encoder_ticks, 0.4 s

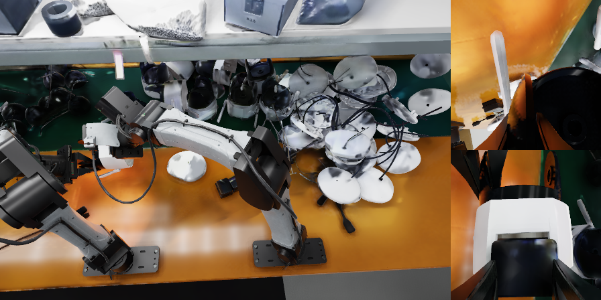R joints 58 113 102 -40 -5 -41, 266 223 192, 26 57 -78, 93 7 36, 41. L joints 45 100 66 -77 43 -34, 244 312 113, 30 -67 -68, 94 10 32, 17. Camera -143 -39 829, 51 -3 -86, -5 -100 1
2709,3332,3210,1588,1995,1579,41,2559,3184,2794,1169,2542,1658,17

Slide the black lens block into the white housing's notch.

2706,3329,3187,1631,1972,1581,25,2556,3187,2799,1164,2540,1665,0
